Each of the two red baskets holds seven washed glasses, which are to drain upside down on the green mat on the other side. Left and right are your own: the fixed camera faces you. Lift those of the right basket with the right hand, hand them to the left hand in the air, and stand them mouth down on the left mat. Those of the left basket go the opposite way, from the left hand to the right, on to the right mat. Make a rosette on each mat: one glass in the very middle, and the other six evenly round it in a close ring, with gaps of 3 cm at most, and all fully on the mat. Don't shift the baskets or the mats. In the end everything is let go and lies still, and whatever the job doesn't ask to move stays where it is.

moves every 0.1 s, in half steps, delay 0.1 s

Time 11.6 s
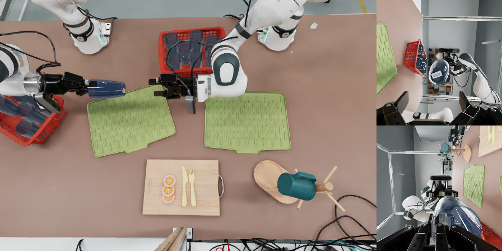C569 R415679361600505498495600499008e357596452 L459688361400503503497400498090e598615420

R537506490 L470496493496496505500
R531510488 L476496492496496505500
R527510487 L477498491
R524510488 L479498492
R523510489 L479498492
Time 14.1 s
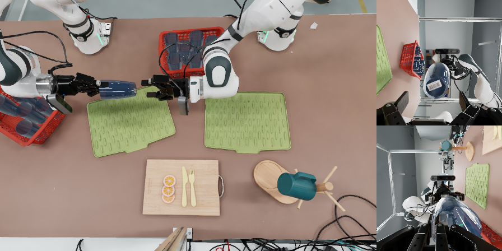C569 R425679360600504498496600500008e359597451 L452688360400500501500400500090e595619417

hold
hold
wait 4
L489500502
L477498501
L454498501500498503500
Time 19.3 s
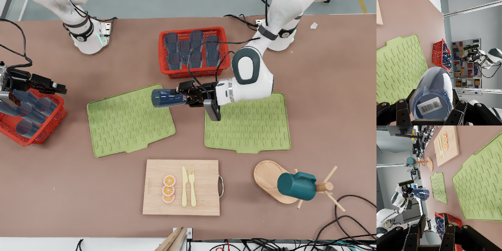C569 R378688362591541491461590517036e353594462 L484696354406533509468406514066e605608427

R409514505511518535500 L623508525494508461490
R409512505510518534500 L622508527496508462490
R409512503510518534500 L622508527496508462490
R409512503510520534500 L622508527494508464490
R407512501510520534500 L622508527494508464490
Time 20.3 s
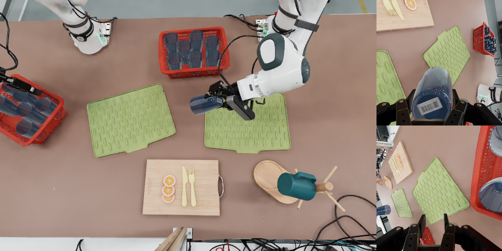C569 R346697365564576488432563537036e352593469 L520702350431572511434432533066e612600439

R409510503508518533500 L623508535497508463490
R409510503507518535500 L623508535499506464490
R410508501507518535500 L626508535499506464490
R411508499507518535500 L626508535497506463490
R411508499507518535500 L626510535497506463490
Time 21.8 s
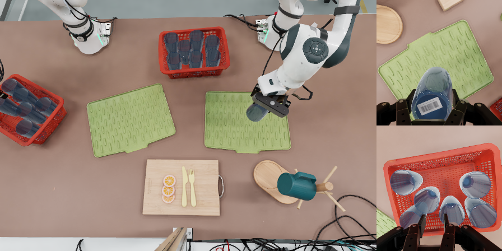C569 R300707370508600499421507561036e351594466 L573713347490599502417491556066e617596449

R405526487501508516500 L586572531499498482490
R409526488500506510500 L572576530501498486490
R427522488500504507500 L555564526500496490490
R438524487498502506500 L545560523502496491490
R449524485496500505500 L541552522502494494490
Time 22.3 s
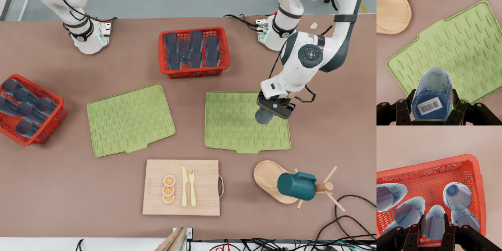C569 R287712371502600501424501565036e348595460 L583724348498600499418499558066e617596446

R456524485496498505500 L538546523502494494490
R462522487 L538540523502494494490
R468518486 L537532524502494494490
R473516485 L535528523504496495490
R476516485 L534524525504496495490
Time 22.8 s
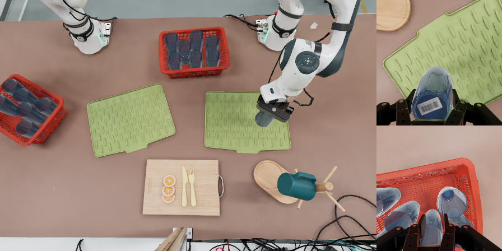C569 R282716371501600502423499564036e347596456 L584731348498600499418499557066e617598442

R479516485493500502500 L535524523502496494490
R481516486493500502500 L535526523502496494490
R483518485494500501500 L534526525502496494490
R485514487 L531520525504496495490
R487510488494500501500 L529514524504496495490
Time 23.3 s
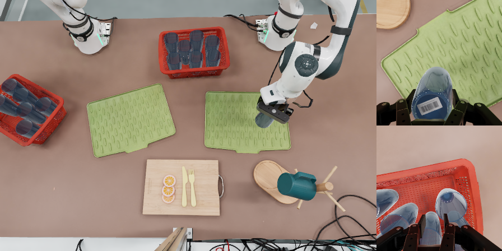C569 R282719371501600503423499564036e346597455 L585734348498600499418499557066e617599441

R485504487494500501500 L529510524504496495490
R486502485492500501500 L529506524502496494490
R486502485492500501500 L528506523502496494490
R487502488492500501500 L528506523502496494490
R490502490 L526504522502496497490
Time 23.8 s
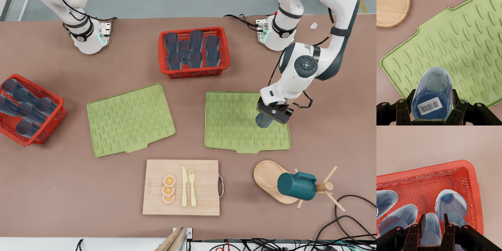C569 R281719370500600502423499564036e346597454 L586736349499600500418499557066e617599440

R494504495 L517500517
R500502497 L511494513
L502490507
L499488504
L498490503
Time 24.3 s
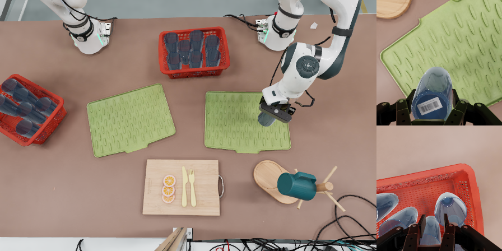C569 R279720369500600499423500564036e345597453 L589737351500600501417499556066e618599440

L500494503
hold
hold
hold
hold
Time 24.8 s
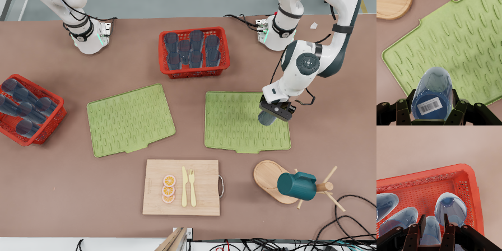C569 R279720369500600499423500564036e345597453 L589736351500600500417500556066e618598442

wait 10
R500512503 L497510498498500499490
R500524503 L495518496
R500540503 L496524495
R500550503 L495528494496498499490
R497558500 L495528494
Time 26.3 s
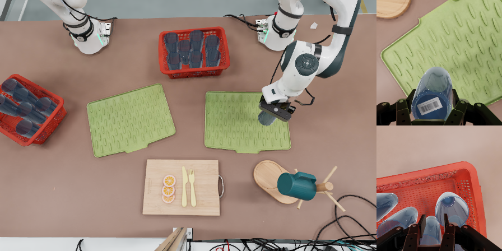C569 R280722370500600499423501564036e345598453 L589737352501600500417501556066e618598441

R495564496 L496526495
R494562495 L495520496
R492560494 L498516496
R492552494 L498512496
R492544497 L498508496
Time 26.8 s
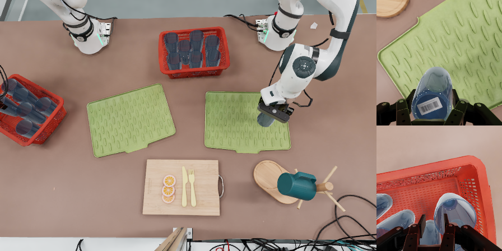C569 R281732370500600499423501564036e344599449 L589740351501600500417501556066e618599439

R492530497 L498508496
R492518497 L498506496
R494510495 L498506496
R494506495 L500506497
R494506495 L498504499499500502515
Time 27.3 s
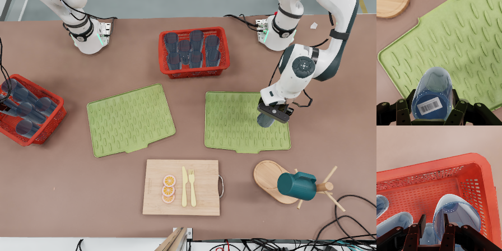C569 R281735370500600499423501564036e343601446 L589741351501600499417501555066e618599439

R494506495 L498500499500500500515
R494506495503500500464 L500488500500500500515
R492506497503500500464 L500476500500500500510
R492506497503500500464 L501458498
R494502495503500500480 L500440500
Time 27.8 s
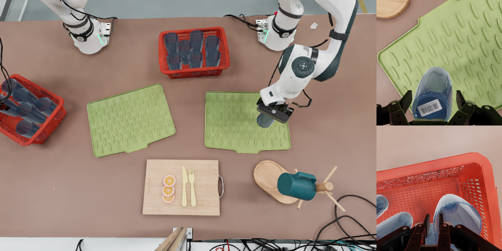C569 R281736370500600499423500564014e343601446 L588741351501600498417502555080e618599439

R497502498503500500492 L502416504
R498502499501500498492 L501398508
R499488502501500498492 L491386513
R499474502 L481380516
R500474503 L479408519
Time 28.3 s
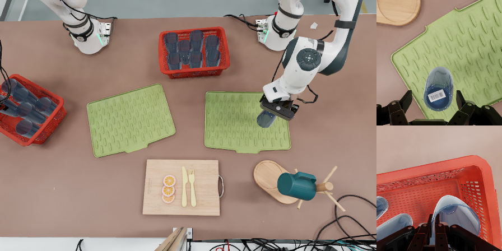C569 R280736370500600499423500564008e342601445 L589728349502600497416504554080e618597445

R500448503 L469420519504504505500
R502424504 L459430519507504508500
R502398507 L450440521507502510509
R503378512 L445444517508502513509
R504380518 L450454518508502513509
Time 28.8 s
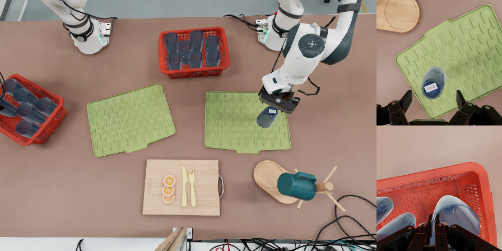C569 R279729367501600499423502564008e343600447 L583716349501600496416502554085e617595453

R504378525 L450460518508500516500
R503380527502504504492 L447464518510500517500
R503386527504504505492 L447466518510500520500
R507384525504504505492 L443468517512500521500
R512384524504504505492 L438470517512502524500
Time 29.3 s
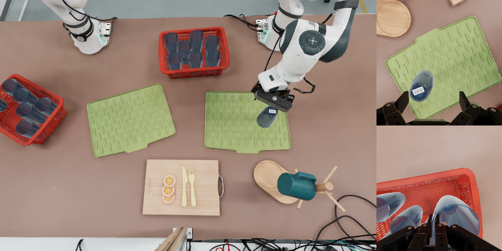C569 R280711367502600498422503563008e346597455 L575712350493600499414495551090e617595453

R513396522504504505492 L444474516511502523500
R535406520502504504492 L434476516511502525500
R553414519 L425476514512500528500
R574432517501502498492 L418476514512500531500
R589446518500500493492 L412476512514500532500
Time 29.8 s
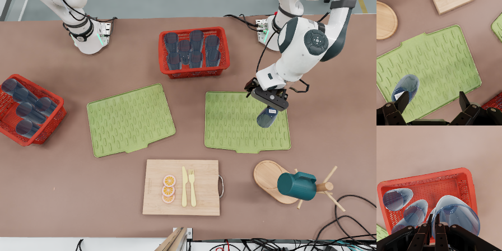C569 R284696366503600498422504563008e349595462 L565709352480598502413482547090e617595453

R596460518496498485492 L410478511514500532500
R603470518492496477492 L410480508512502534500
R607478519490494473492 L408480507512502534500
R608480522488490469492 L408480507512502534500
R609478523486490468492 L408478504512500534500
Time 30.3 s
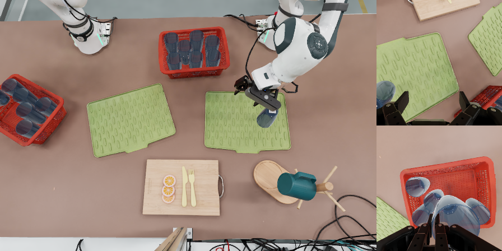C569 R300691365516599496421515559008e351594466 L551707354464593506416465541090e616595452

R609478523486488468492 L408476504511500535500
R609478523486488468492 L408476504511500535500
R609478523486488468492 L408476504511500535500
R609478523486490468492 L406476503508500536500
R608478525486490465492 L404474502508500536500
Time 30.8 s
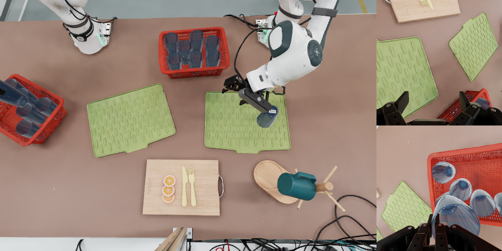C569 R318690363536593490422536551008e352593469 L537704355448585509422448534090e614596448

R608476525486490465492 L404474502508500536500
R605476525486488465492 L406474500508498536500
R605476525488488466492 L407474499506498536500
R607476524488488466492 L406474496506498536500
R607476524488490466492 L406474496506496536500
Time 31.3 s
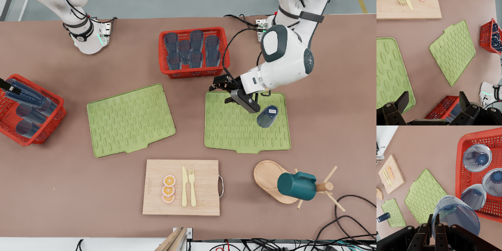C569 R336688362556581487428556542008e353593470 L523702357433573512431432527090e613598445

R607478524486490465492 L408474494504496535500
R607478524486490465492 L406474493504496535500
R605478525488488466492 L406472493504496535500
R604478524488488466492 L406472493504494535500
R602478523488488466492 L407472491504494535500
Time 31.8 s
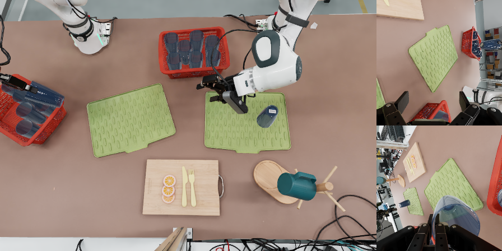C569 R354687361573566485440574531008e353593470 L509700358421559512443420520090e611599440

R602480520489488465492 L407472491503494537500
R600484519489488465492 L408470490503494537500
R599486518490488463492 L408470490503494537500
R597490514492488464492 L408470490504492535500
R597492514492488464492 L407468489503492537500
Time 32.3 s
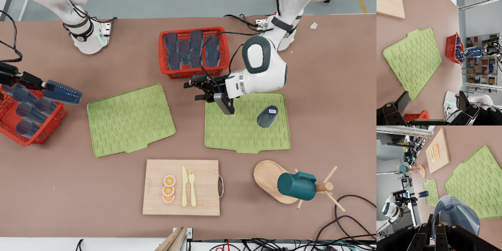C569 R373683361587548486455587519008e353593468 L495697360411544511458410512090e608602435

R596492511492486464492 L407468489503492537500
R598492512490486466492 L407468489501492536500
R598492512492486467492 L409466488503492537500
R598492512492486467492 L409466488503492537500
R599490513493486465492 L409464488503490537500
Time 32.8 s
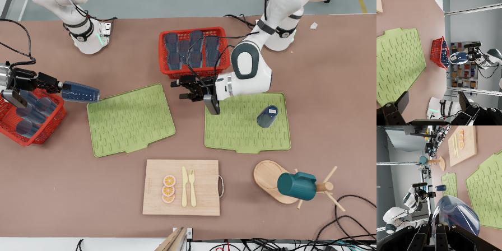C569 R390682360596527490474596509008e353595460 L480695361404528508473404506090e605607428

R598490512492486467492 L409462488503490537500
R598492512494486468492 L409460488503490537500
R596492511496488475492 L411460487501492536500
R589490511497490480492 L417460484499492532500
R567488510499492487492 L434464482498494526500
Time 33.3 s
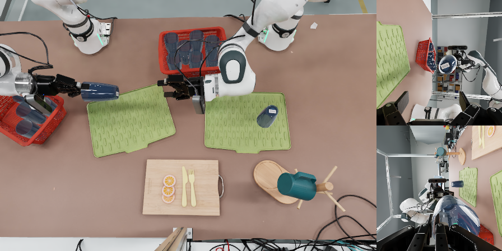C569 R407681360600508496492600501008e355597451 L466693362401512505488401500090e601612422

R557484510500494493492 L444464481497494520500
R547484510 L453464480497494518500
R544486508 L457464481495494516500
R541490508 L460466483495494516500
R534492508 L465468484495494514500
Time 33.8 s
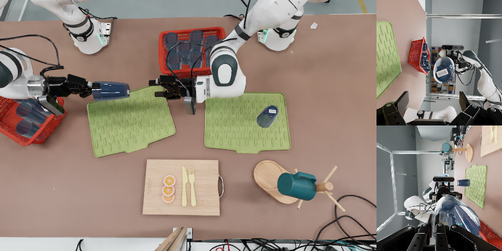C569 R417680360600503498497600500008e357598449 L459692362400506504494400498090e598616419

R530492510 L469472485496494512500
R527492507 L470472483495494511500
R527492507 L471472482495494511500
R528492508 L471472482495492511500
R527492510 L471474482496492509500
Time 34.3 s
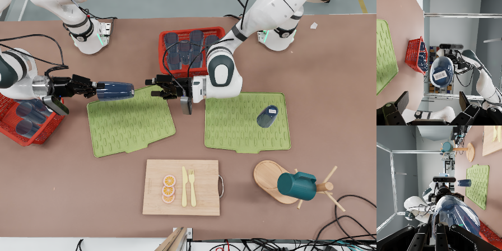C569 R421680359600503498497600499008e358598449 L455691362400504505496400498090e596618418

R522492511 L476476482496492509500
R517492510 L480476483494494508500
R512492511 L483478483494494508500
R510492510 L486478482494494508500
R510492510 L486478482494494508500
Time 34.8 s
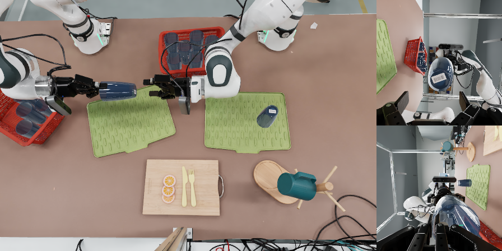C569 R423680359600503498497600499008e359598449 L454690362400504504496400497090e596618417

R510492510 L487478483494494508500
R507492510 L488480486495494506500
R504492508 L492488491498496506500
R500490507 L496494495
R496490505
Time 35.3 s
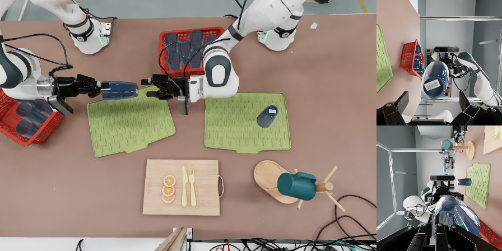C569 R425680360600503499497600500008e359597449 L452688361400501502499400500090e595619417

R495492506
R495496506
R497500508 L503498500
R500504507 L503498500
R501504506
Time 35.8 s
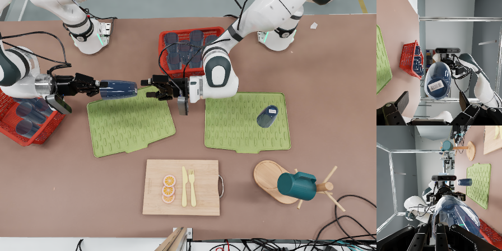C569 R424678360600503499497600501008e359597451 L452688360400500501500400500090e595619417

R500504503
hold
L502500504
L502500504
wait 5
L490498503498498499500
L479498505
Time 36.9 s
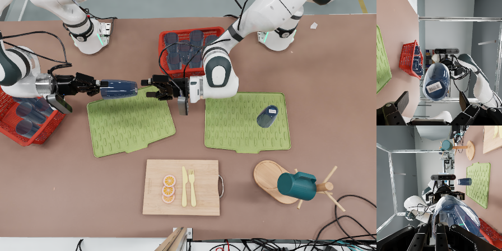C569 R424679360600503499497600501008e359597451 L452688360400500501500400499090e595619416

L459496505500494497500
L442498505501492496500
L431500499499492494500
L425502494499494494500
L432504488498496496500
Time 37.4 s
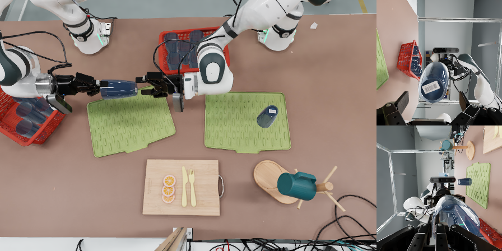C569 R424679360600503499497600501008e359597451 L446686362400500499500400499090e593620417

L439506482
L451508479
L460508480
L470508483
L479506487
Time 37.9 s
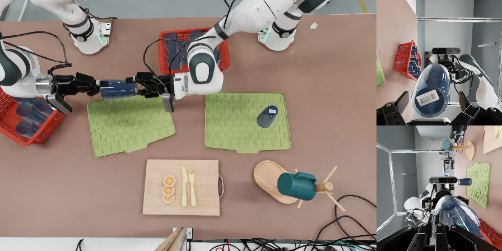C569 R424679360600503499497600501008e359597451 L438686362400499499501400499090e588625416

L484506491
L486506492
L488506493498498496460
L488506493498498496460
L489504495498498496460
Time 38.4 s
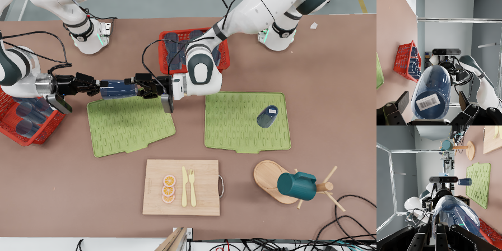C569 R424679360600503499497600501008e359597451 L437687361400500498500400499080e587626415

L491504496500498497460
L494500498500500497460
R505500504 L496500499501500498460
R506500505 L497500500501500498460
R508500506
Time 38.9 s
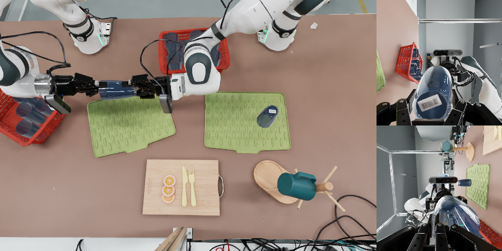C569 R423679360600503498497600501008e359597451 L436687360400501497499400500065e586626416

R508500506
R508500506
R508500506
R506500505500498500529
R505500506500498500529
R494500505500498500529 L513500502
R480502503500498500518 L529498501
